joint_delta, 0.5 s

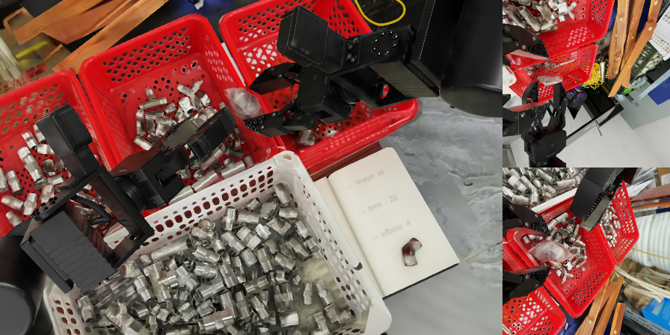R joints -85 -52 88 -114 -70 41 12, 472 -23 190, 26 65 -72, 95 -32 6, 23. L joints 0 11 6 -131 91 64 32, 443 41 229, 67 -66 -35, -27 -65 71, 40. Camera 164 31 806, 33 -5 -94, -16 -99 0

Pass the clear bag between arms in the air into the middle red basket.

R500501498500499500500477 L474528430540461434478499
